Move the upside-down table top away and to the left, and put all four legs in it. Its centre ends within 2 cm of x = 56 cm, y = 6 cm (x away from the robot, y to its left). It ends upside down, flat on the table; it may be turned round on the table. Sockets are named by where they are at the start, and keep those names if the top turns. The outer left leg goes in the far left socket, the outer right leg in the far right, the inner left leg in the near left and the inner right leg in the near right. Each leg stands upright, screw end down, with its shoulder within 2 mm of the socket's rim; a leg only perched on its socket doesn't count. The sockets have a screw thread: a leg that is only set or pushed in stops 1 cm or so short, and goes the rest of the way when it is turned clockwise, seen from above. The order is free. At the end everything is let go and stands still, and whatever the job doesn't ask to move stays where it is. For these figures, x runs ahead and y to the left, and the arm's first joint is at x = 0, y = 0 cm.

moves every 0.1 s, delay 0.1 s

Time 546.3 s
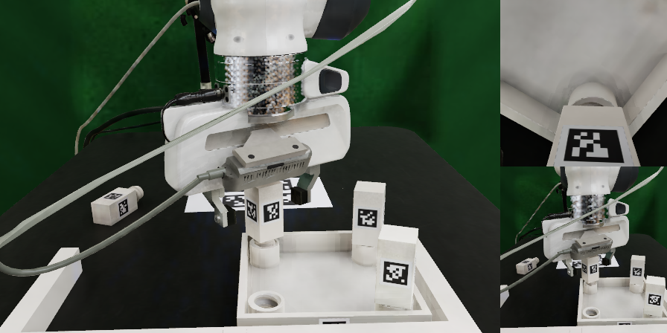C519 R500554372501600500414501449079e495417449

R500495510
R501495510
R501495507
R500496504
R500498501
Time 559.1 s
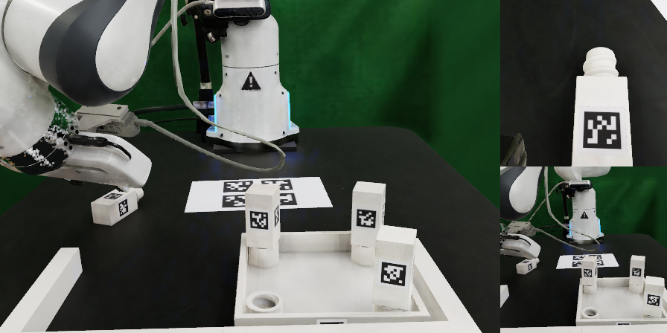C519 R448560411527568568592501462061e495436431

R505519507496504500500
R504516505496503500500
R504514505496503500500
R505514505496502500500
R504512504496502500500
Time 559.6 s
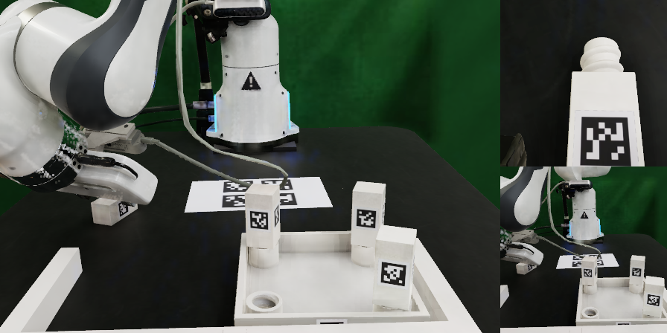C519 R449565413528568568592501461061e495439429

R504512504496502500500
R504513505495502500500
R504511504495503500500
R503509504496503500500
R503507503496502500500
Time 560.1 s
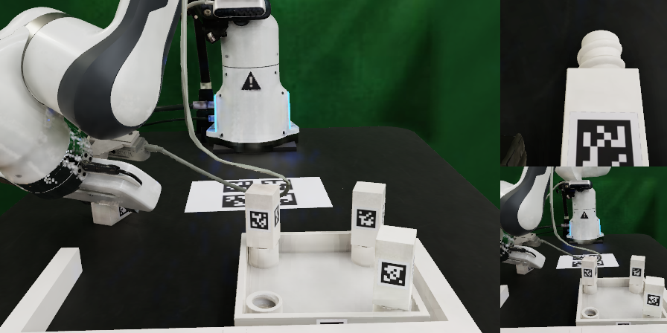C519 R449567414528568568592502461061e495440429

R502506502496502500500
R502505502496502500500
R502505502496502500500
R502504502496502499500
R502502502497501499500
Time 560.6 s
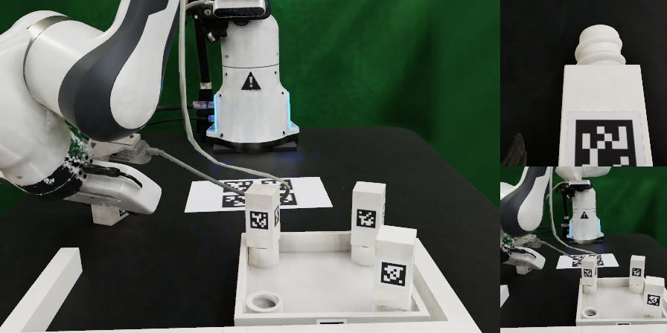C519 R449568414528570566591502459061e495440429

hold
R501498500
R501497499
R501497499
R501497499
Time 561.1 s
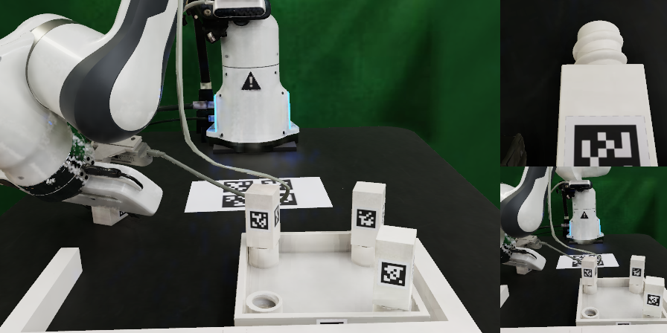C519 R450569414529571565591500459061e495439429

R501497500
hold
hold
hold
hold
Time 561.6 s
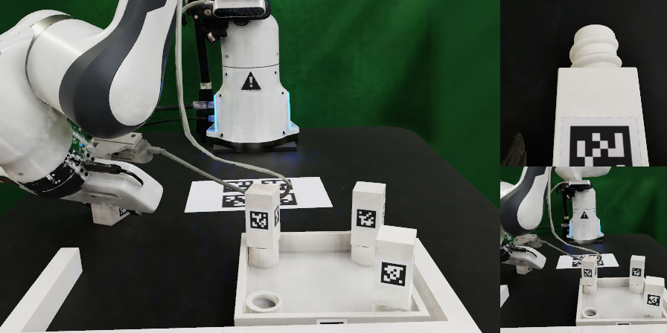C519 R450568414530571564591500459061e495439429

hold
hold
R499501500501500500460
R499501500501500500460
R499501500501500500460
R499501500501500500471
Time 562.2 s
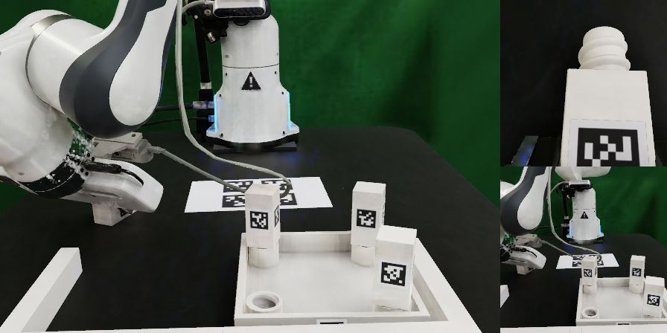C519 R450568414530571564591500459030e495438429

R499501500501500500471
R499501500501500500471
R500495499
R500489498
R503481494497496498490
R506472490493492495490
R511466484488487492490
R515463482485484490490
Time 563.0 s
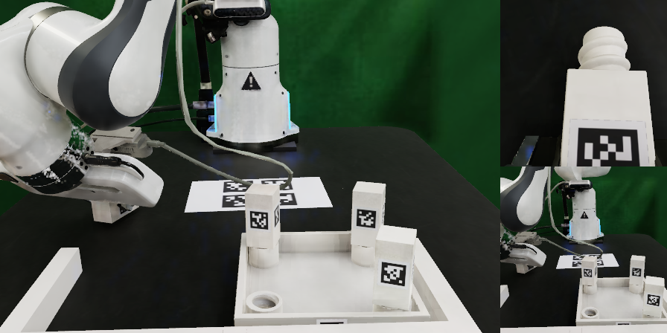C519 R451565411529573561593494463030e495435432

R518464481483482489490
R519468481482481489490
R521473480481480489490
R522477479481480489490
R523480477481480489490
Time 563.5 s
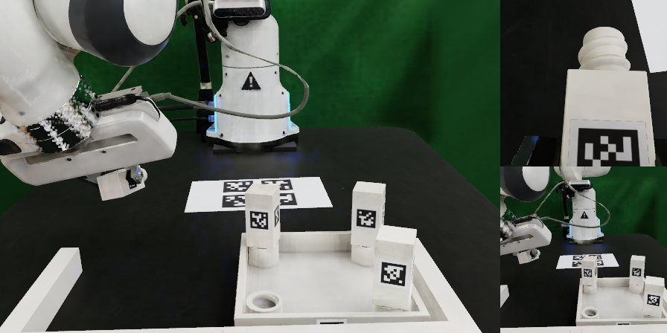C519 R457554402529581551596474487030e496426439

R523482476481480489490
R524483475481481489490
R524485474480481488490
R525486473480482487490
R524487473480482487490
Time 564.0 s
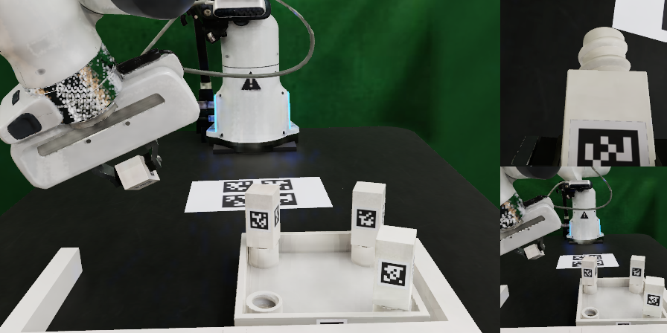C519 R465548391529587539590461518030e496421445

R524488472480483487490
R524489471480482487490
R524490470480482487490
R523490469480482487490
R523491467480482487490
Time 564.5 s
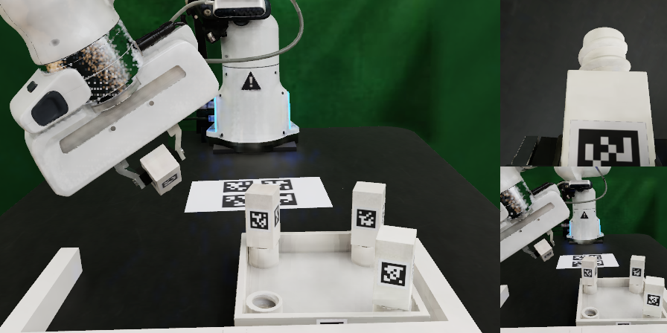C519 R474545381537589526576455547030e495418447

R522492465480482487490
R522493464480482487490
R522494464480482487490
R522497464481482488490
R522500463481482488490
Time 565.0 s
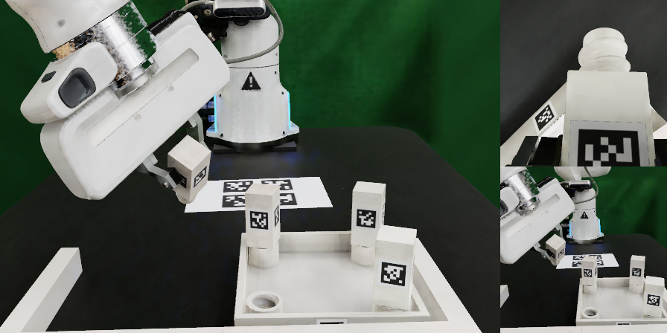C519 R483541370547587514555459573030e494419447

R523503462481481488490
R523506461481481488490
R523509461481481487490
R523510461482481487490
R516510470487486490490
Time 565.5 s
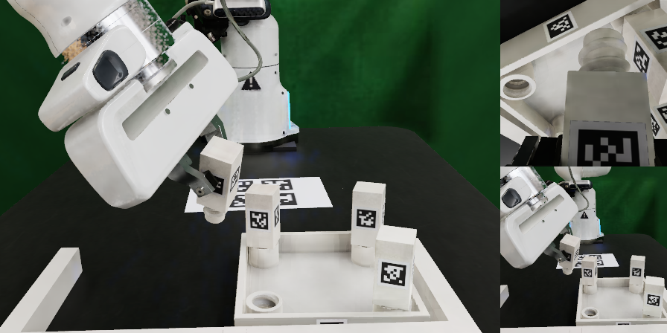C519 R491540359556582505531473591030e492422444

R515511473488487490490e489521481
R514511475489488491490e488520482
R514510476489488490490
R511509480492491492490
R510511482492491492490
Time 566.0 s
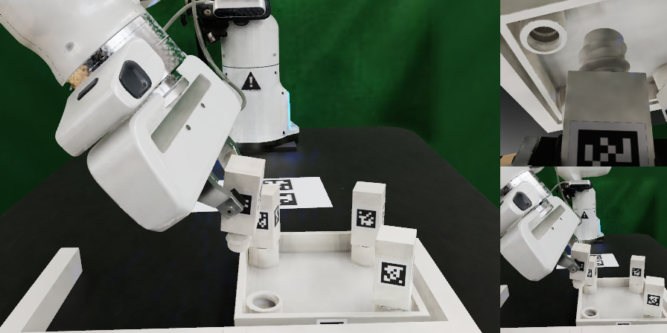C519 R496542352563578503516484597030e489426440

R509511485492491492490
R509512486492491492490
R509512487492491492490
R507510488494493493490
R507511489494493493490
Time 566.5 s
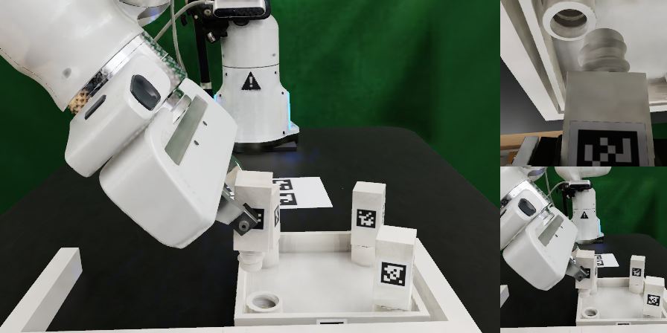C519 R498545349567574502506492600030e487430437

R506512491494493493490
R505511492495494493490
R505509493496496495490
R504507493498497496490
R505505494498498496490
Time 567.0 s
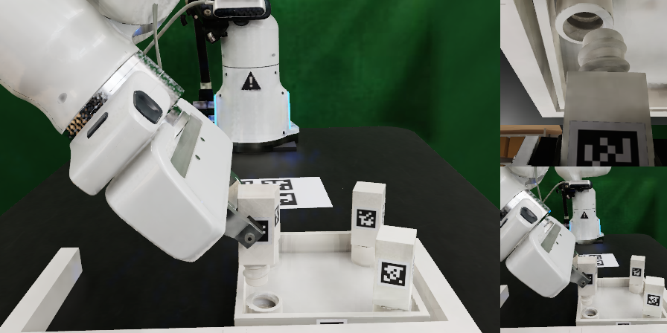C519 R498547348569572502500497600030e486432435

R505504494499498497490
R505504494499499497490
R503504495
R502503497
R501502498
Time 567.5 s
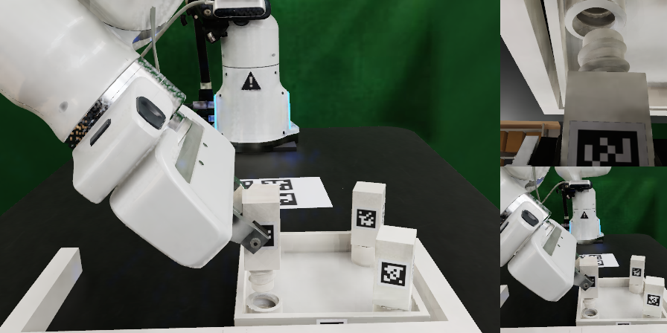C519 R499548347571570502499498600030e486434434

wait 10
R500501500
R499502499
R499504499
R499505499
R499507499
R499508499
R499509499
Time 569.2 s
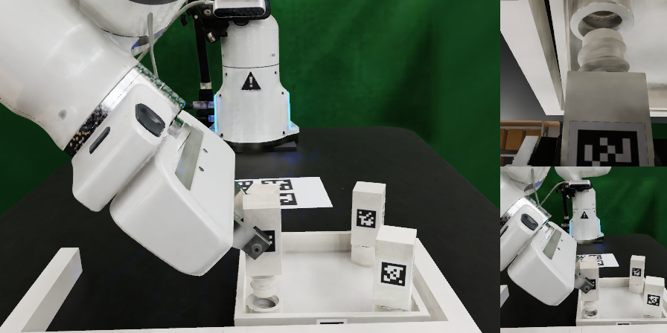C519 R499548346572570502499498600030e485435433

R499509498
R499509498
R499509497
R499509497
R500510498
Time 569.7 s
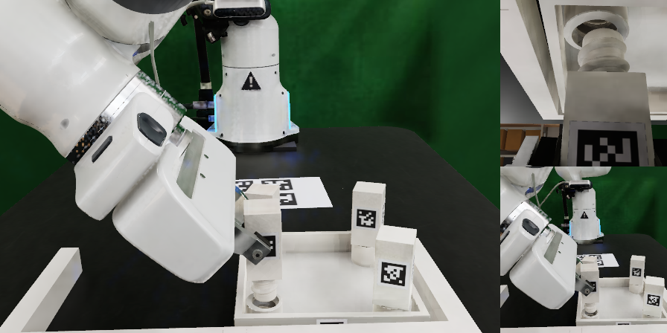C519 R499550347572570503499497600030e485435433

R500511497
R499512497
R499512497
R499513497
R499513497
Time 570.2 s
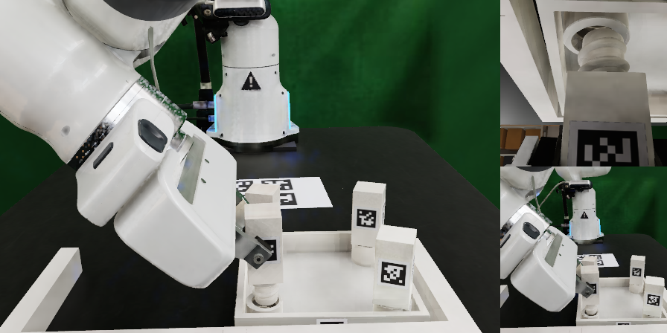C519 R499551347572569503499497600030e485436432

R499512497
R499511497
R500511497
R500511497
R500511497
R500510497
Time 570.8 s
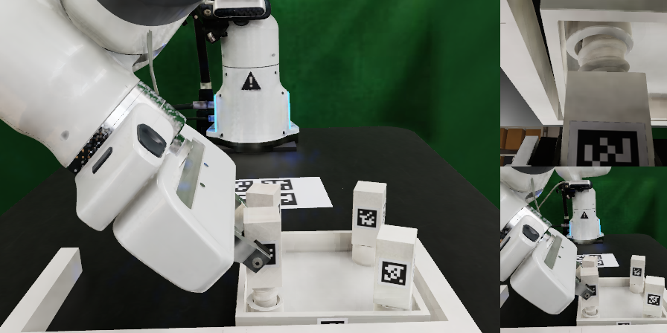C519 R499552347572569502499497600030e485437432

R500506498
R499502498
R499500498
R499500498
hold
hold
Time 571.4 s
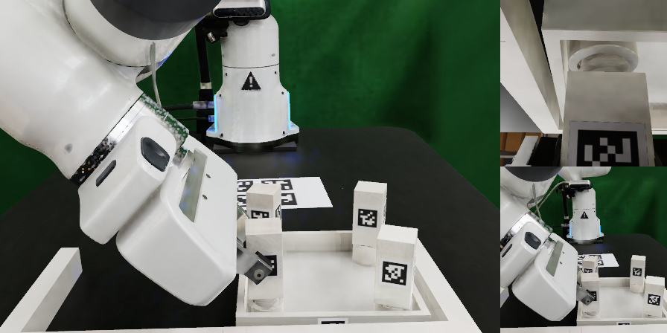C519 R499554347572570502499498600030e485438431

hold
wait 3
R500500500499500500514
R500500500499500500511
R500500501500500500508
R501498501
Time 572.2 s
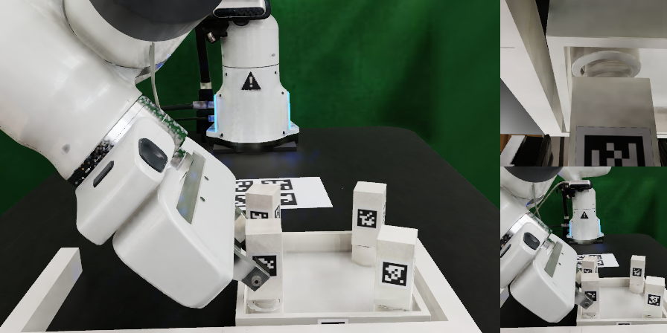C519 R499555346571570501499499600040e485438431

R501497501
R501496501
R501496501500500507540
R502496502500500514540
R502496503500500522525
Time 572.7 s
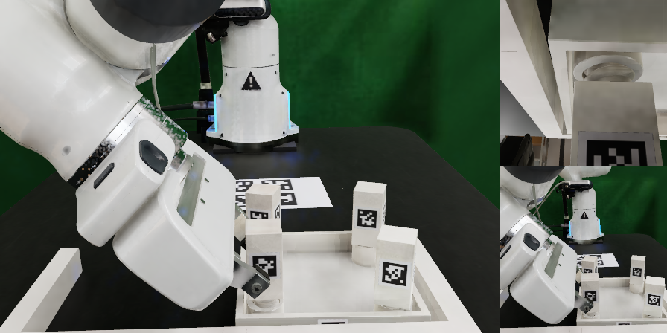C519 R499555345569572500500500600074e487437431

R501494507501499526506
R500492511501499528500
R498490513501500528500
R496490515501500528500
R494491515501501528500
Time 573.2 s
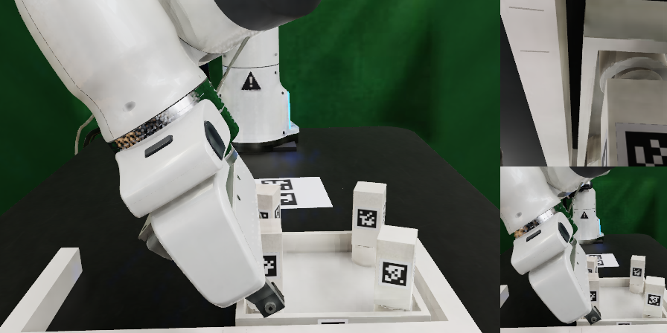C519 R501555343543590500499501600079e497434432

R494491515501501529500
R494491514501501528500
R494491514501501528500
R494491513500502528500
R494491512498482520500
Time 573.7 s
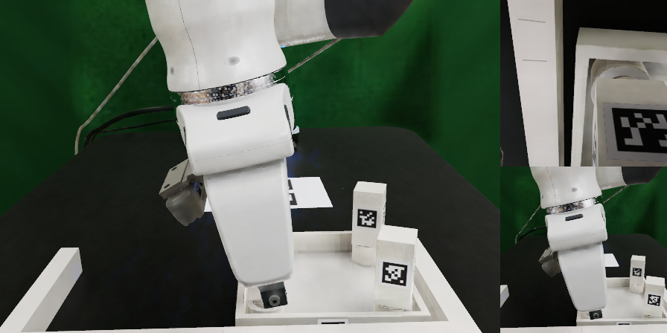C519 R500555344510599500498500600079e508432435

R494492511498462512500
R492493511498446506500
R489493510499438503500
R490492510500435501500e470486507
R493491510500433500500e468486507
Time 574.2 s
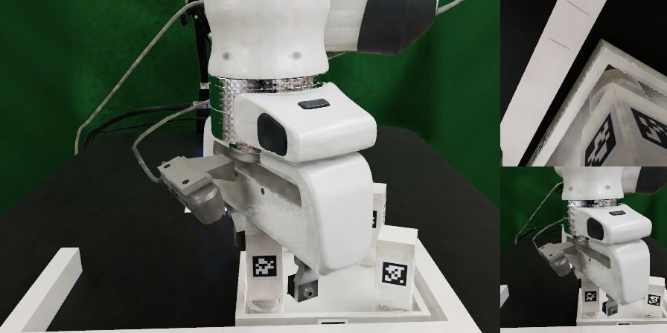C519 R500555344500600500440499580079e509431436

R495491510500433500500
R496491510499432500500
R497492510499442500500
R498492510500451500500
R498493510500469501500
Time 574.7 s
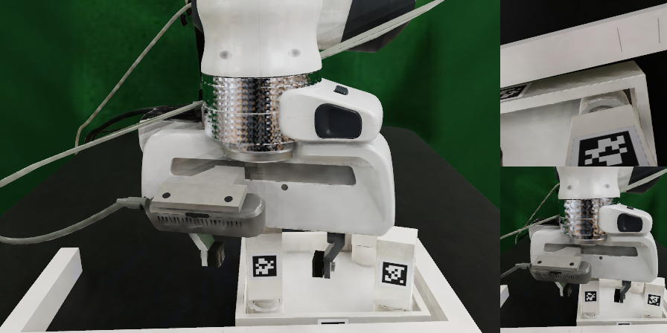C519 R500555344501600500401501515079e501430435

R497493510500482501500
R497493510500491501500
R497493511500495501500
R497493511500497501500
R496494511
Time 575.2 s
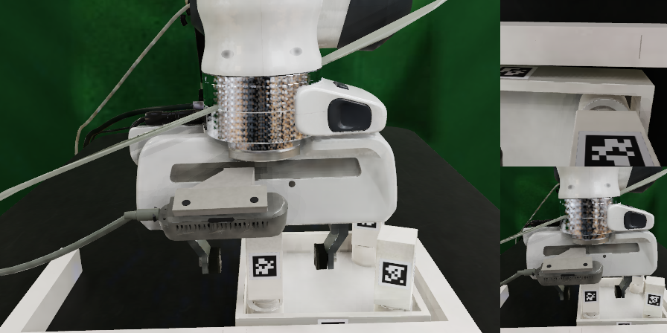C519 R500554345501600500400501501079e500430436

R497494509
R498495507
R499497504
hold
hold
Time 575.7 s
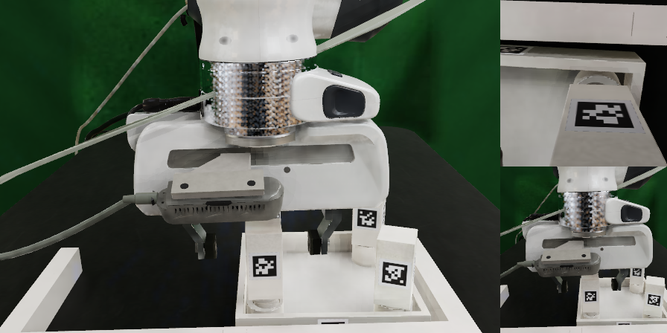C519 R499552347500600500400500499079e499428438

R500502498
R500502498
R500502498
R500502498
R500502498
R500502498
R500502498
R500502498
R500502497500502501500
R500502497499503501500
R500502497499503501460
R500501497500502501460
R500501498500502501461
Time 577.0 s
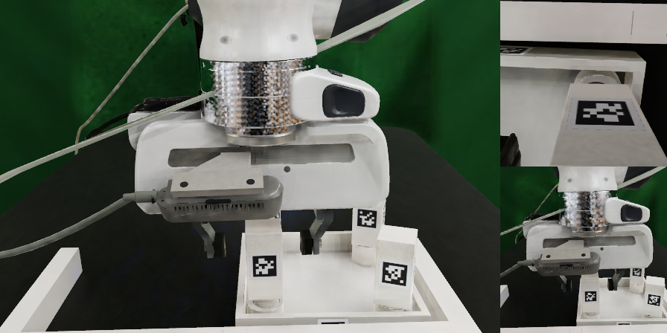C519 R499553347500600499400500501046e499427438

R500500498500501501481
R500500498500501501493
R500500498
R500500498
hold
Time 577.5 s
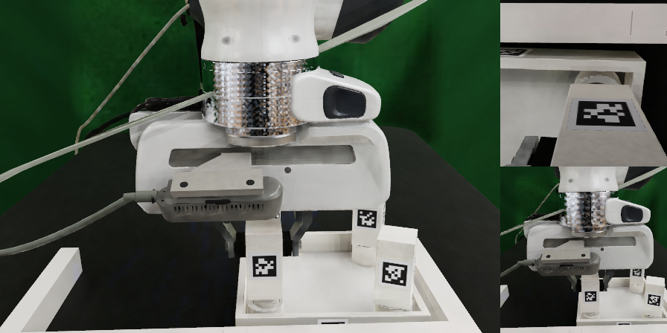C519 R499553347499600499400499502030e499427438

R500502499500506501506
R500504499499512500500
R500504500499524500500
R500504500499534499500
R500505500499543499500
